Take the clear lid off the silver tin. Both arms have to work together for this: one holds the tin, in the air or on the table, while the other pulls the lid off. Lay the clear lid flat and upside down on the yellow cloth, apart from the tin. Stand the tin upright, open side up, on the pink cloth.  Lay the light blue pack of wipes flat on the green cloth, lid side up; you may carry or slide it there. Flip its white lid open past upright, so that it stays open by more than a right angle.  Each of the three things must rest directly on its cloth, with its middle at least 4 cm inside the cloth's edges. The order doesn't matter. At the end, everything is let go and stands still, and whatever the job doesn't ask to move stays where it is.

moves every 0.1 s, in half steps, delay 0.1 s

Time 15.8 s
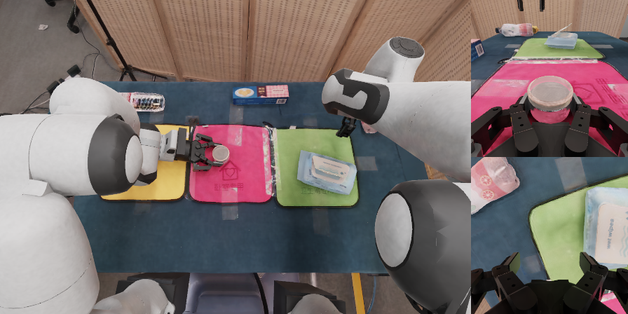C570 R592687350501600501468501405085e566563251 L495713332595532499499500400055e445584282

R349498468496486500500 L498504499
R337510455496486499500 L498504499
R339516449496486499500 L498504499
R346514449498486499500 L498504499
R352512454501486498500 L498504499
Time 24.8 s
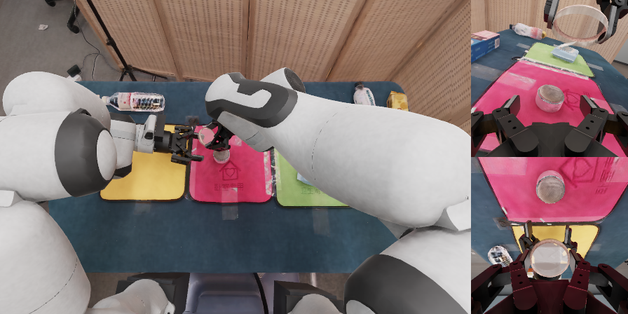C570 R484677333435576500499499400055e555559245 L480700335596529497507468406085e438579278

R488482497501500546490 L480418479442496483500
R487486499500500548490 L476418484442496483500
R485490500500502548490 L474418485441496485500
R484494502500502549490 L473416487441496485500
R484496502500502549490 L473416487443496486500
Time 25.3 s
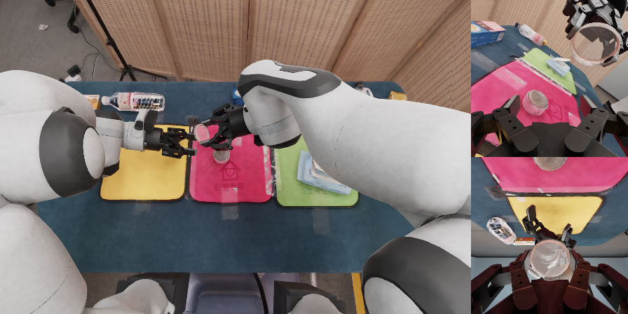C570 R481672332416554500500500400055e559560247 L476693334597522495510441420085e435577277

R484498502500500549490 L475416488443496486500
R483498504498500549490 L473416487444498484500
R483496506498502549490 L473416487442498483500
R481496510498502549490 L473416487442498483500
R480494512500502549490 L471418486441498485500
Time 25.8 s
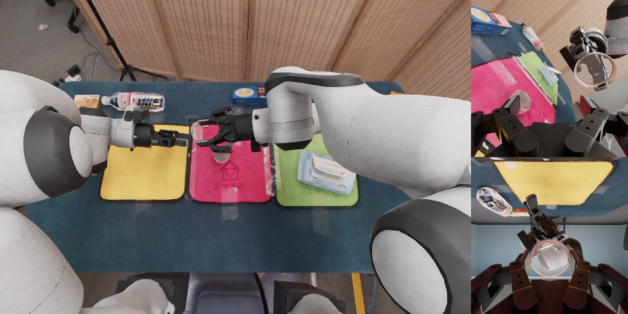C570 R478667331402522500500500400055e565565254 L470683334599513496509416447085e431576275

R480496513500502549490 L472418484443498486500
R486504514499502536490 L472416484443498486500
R490512515498502521490 L472414484443498486500
R494518515496502509490 L474414483444498484500
R495514513 L477416482444498484500
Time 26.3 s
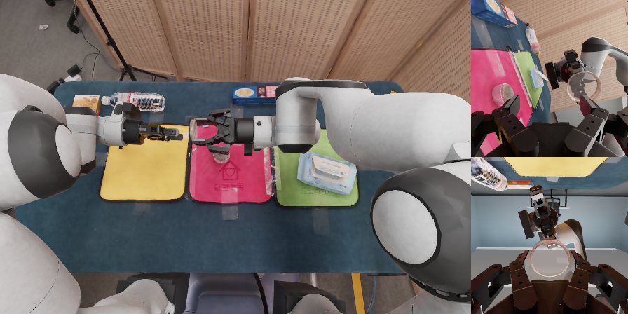C570 R476664331400501501499501400055e569570260 L465676335600508498507404474085e429574273

R494514509 L501424481454498486500
R497514507 L525434480462498487500
R498516506 L556444479476500490500
R498516506 L578450482485500490500
R499512504 L579456484490502492500
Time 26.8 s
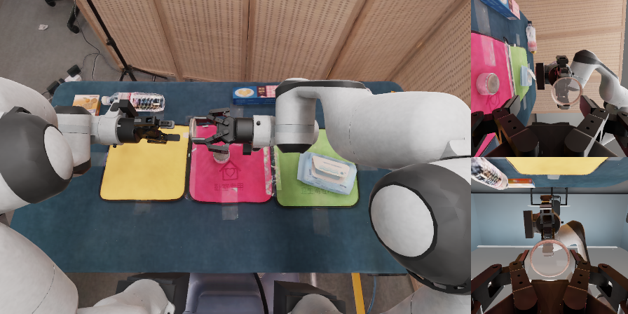C570 R476665332400500501499500400055e569572262 L466670334600503500503400496085e429572271

R499508504 L572462486491502494500
L546466488493500495500
L525466491495498496500
L510466491495498496500
L506466491495498496500
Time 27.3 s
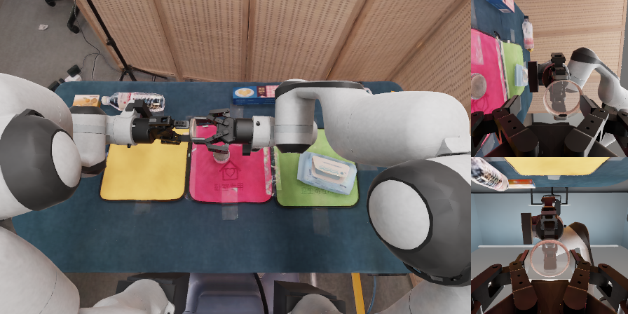C570 R476666333400499501499500400055e569573263 L475670334600502498502400498085e432570270

L506464491495498496500
L506466491495498496500
L506468491
R500498496 L505474493
R500498496 L504484495
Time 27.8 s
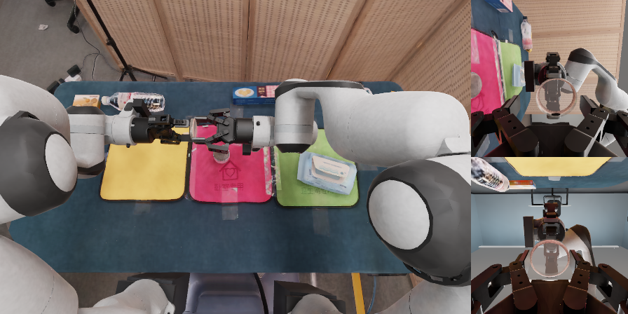C570 R476666333400500501499500400055e569573263 L476666333600501500501400500085e432569268

R500498496 L501494496
R501498496
R501498496 L500504500
R501498496 L499504502
L499504502
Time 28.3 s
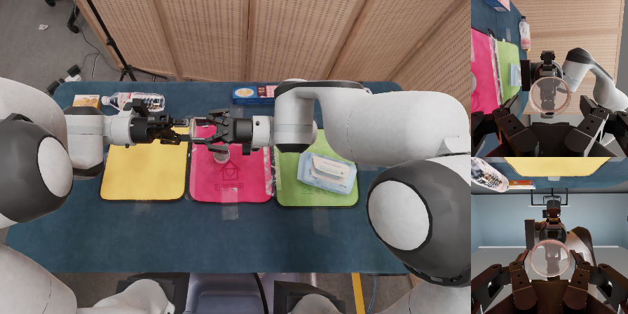C570 R475666333400500501499499400055e569573263 L476665332600501500501400500085e432567267

L499504502
R501500496 L499504502
R501502496 L499506504
R501502496 L499506504
R503502497 L499504504
L499504504
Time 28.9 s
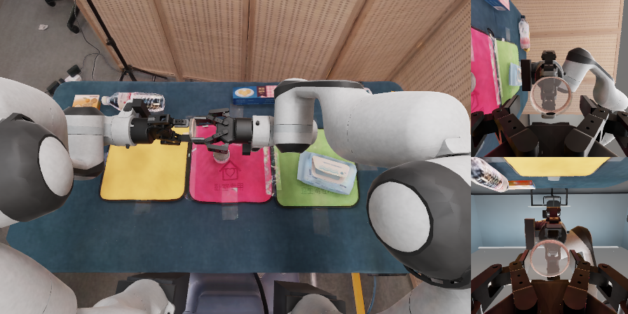C570 R475666333400500501499499400055e569573263 L476665332600500500500400501085e432568267

L499502504
hold
hold
hold
hold
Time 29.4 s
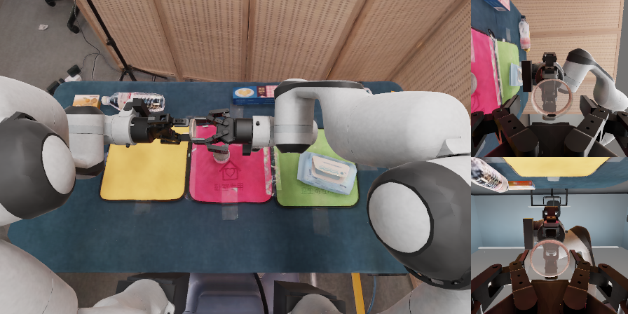C570 R476666332400500501499499400055e569573263 L476665333600500499500400501085e432568268

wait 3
L501500498500500500460
L501500498500500500460
L501500498500500500460
L501500498500500500461
L501500498500500500471
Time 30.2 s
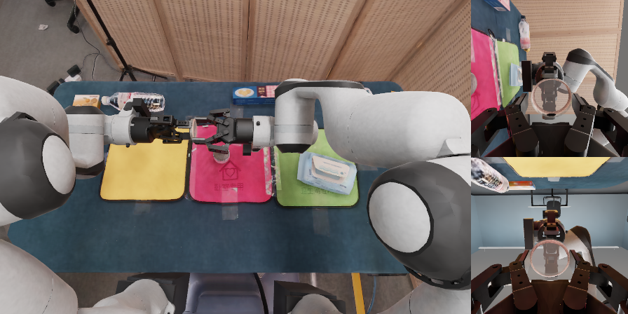C570 R476666333400501501499499400055e569573263 L476665333600500499500400501055e432568268

L501502498500500500479
L501502498502500501480
L501502498502500501480
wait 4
R498496499500498500530
R498496499500498500530
R498496499500498500530
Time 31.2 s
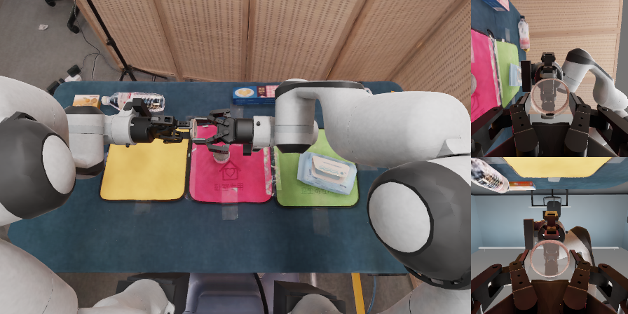C570 R476666332400500501499500400063e569572262 L476665333600500499500400499054e432568268

R500498500500500500522
R534494501498500493514 L471502502498500516490
R571490500496502488506 L441504502498500532490
R605490496495502479500 L431512501497500546490
R626490492494504472500 L430510502496500552490
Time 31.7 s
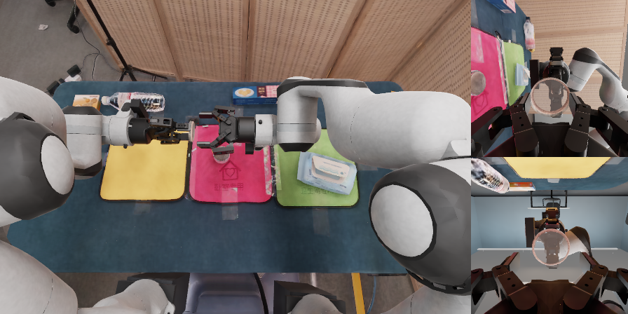C570 R481665333400505501499499400085e569570259 L471669332600510500510400498054e432567266

R631496483493506463500 L447512503495500556490
R629504474492508456500 L464518499495500556490
R624516470491510447500 L474524494495500556490
R621524466491510442500 L476528490496498554490
R622526464491510441500 L474530490496498554490
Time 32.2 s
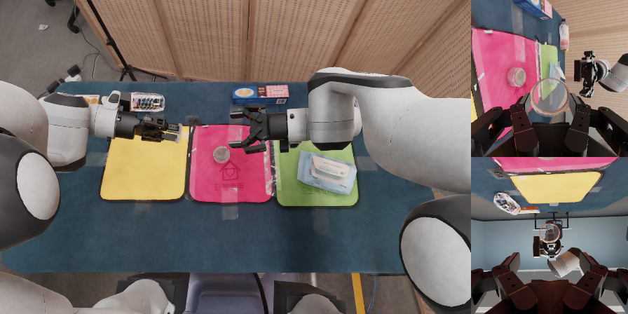C570 R504666332404529503495496400085e570561247 L463675334590543499543410497054e435561258

R624526465491510441500 L470530490496496554490
R625526468491510441500 L467530491496496554490
R625526468491510442500 L466528493496494554490
R625528468492512443500 L466528493496494554490
R624528470492512443500 L466528493496494554490
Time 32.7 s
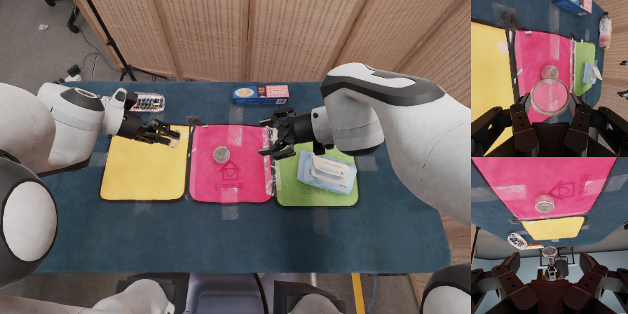C570 R524669327419558505490494401085e568554235 L458683334573568499568427496054e438557252

R626528470492512443500 L466528493498494555490
R626528470492510443500 L467528496498494553490
R626526470492510443500 L467526496498492553490
R626526470492510443500 L469526496500492554490
R625526472492510443500 L468528498500492554490
